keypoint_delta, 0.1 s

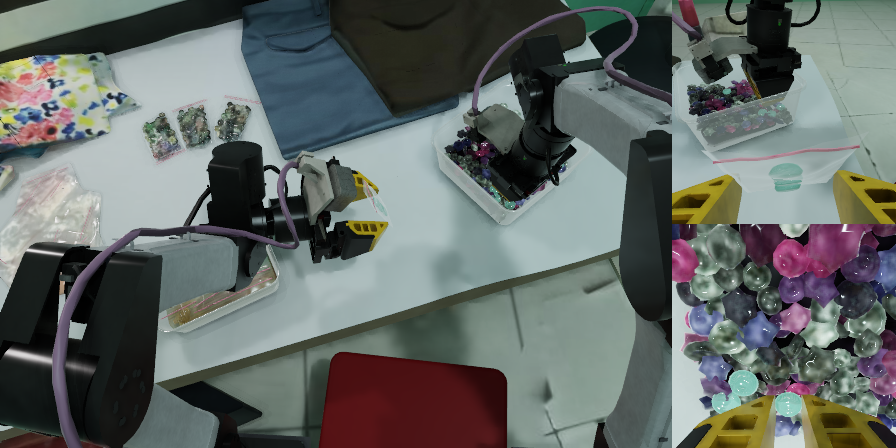R 173 713 391, -8 99 10, 77 0 63, 13. L -28 623 316, 95 25 20, 21 -2 -98, 48. Camera 745, -11 90 43, 99 12 0

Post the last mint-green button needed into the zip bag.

R502500499503500501493500492 L500500500499500504501500496
